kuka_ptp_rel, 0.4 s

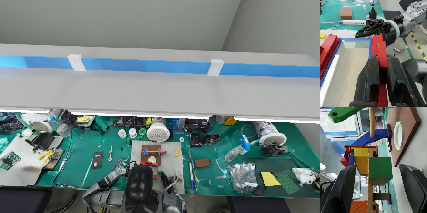R joints 23 -18 4 -18 94 33 28, 181 -80 71, 80 60 -5, -7 2 -100, 49. L joints -7 67 -17 -40 -45 11 -48, 143 23 139, -3 -96 -27, -100 2 4, 8. Camera -48 -66 1090, 64 3 -76, 7 -100 2

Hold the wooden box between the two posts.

R: PTP_REL {A1 -0.60, A2 0.56, A3 0.11, A4 0.20, A5 -0.19, A6 0.01, A7 -0.57}
R: GRIP(49.6)
L: PTP_REL {A1 0.26, A2 -0.10, A3 -0.01, A4 0.07, A5 0.11, A6 -0.28, A7 0.31}
L: GRIP(0.0)
